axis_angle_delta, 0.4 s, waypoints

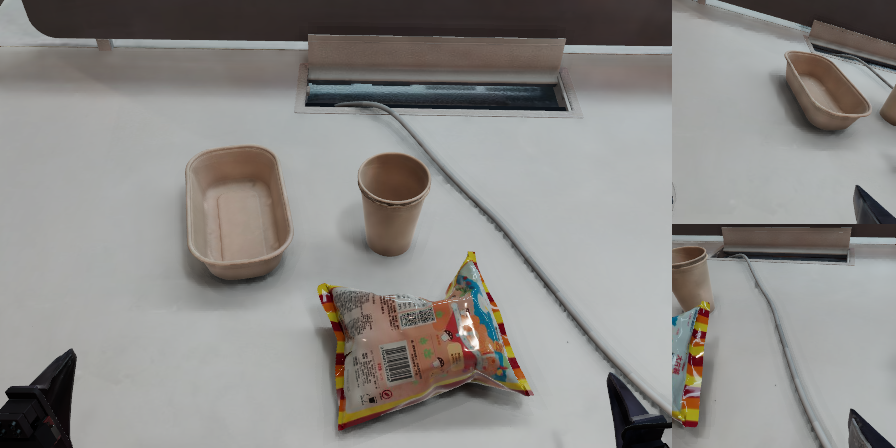R 236 -259 114, 93 23 -27, 23 -97 -5, 88. L 236 261 111, 95 -20 -25, -12 -95 31, 88. Camera -51 -3 599, 68 2 -73, 3 -100 0

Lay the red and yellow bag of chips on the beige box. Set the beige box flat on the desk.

right position: 0.4 2.1 0.6; rotation: 0.47 0.44 -0.76 11.7
left position: 2.7 -0.7 -0.2; rotation: -0.04 1.00 -0.04 8.0; gripper: 7.7
